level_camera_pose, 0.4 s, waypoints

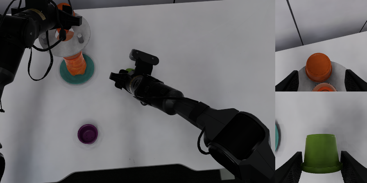R -25 881 387, -24 84 49, 91 37 -17, 48. L -201 659 480, 14 69 71, 98 -2 -18, 59. Camera 947, 0 93 37, 100 0 0
R494720347476584549591537483048 L450665370514569571598498482059

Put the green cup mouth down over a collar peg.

R492705343434553554575554539034 L467665350532578554594469489060
